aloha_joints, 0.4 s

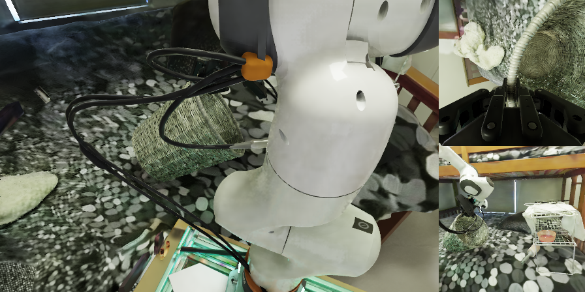R joints 1 -8 23 -137 56 107 -40, 313 348 344, -44 65 -63, 36 -51 -78, 14. Camera -262 7 857, 61 27 -74, 41 -91 0
[0.022, -0.142, 0.403, -2.396, 0.981, 1.864, -0.706, 0.16]

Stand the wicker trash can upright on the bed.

[0.026, -0.321, 0.505, -2.324, 0.691, 1.924, -0.376, 0.00]
